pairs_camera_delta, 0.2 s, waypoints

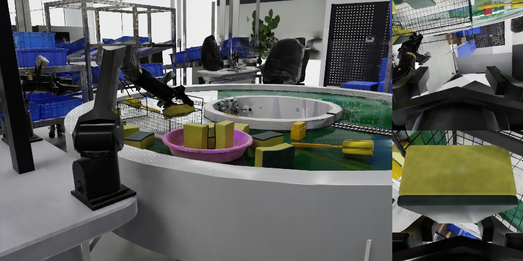R -40 -91 1261, 78 47 41, -58 29 76, 50. L -460 -169 1244, 83 -3 55, -52 -37 77, 85. Camera 327, 0 -97 -25

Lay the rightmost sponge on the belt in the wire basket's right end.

R: position x=+0 y=+42 z=+9 rotation rx=+0.2 ry=+0.8 rz=+0.2 grip=-6
